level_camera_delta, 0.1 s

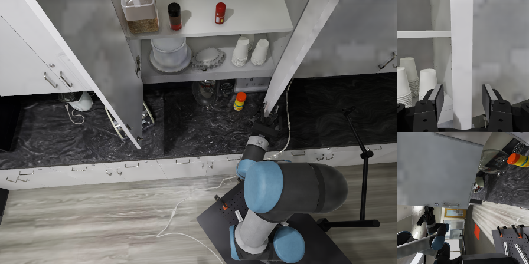R 295 805 453, 40 0 92, 92 0 -40, 40. Camera 1552, 0 92 40, 100 0 0

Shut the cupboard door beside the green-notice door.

R501502503500500500488
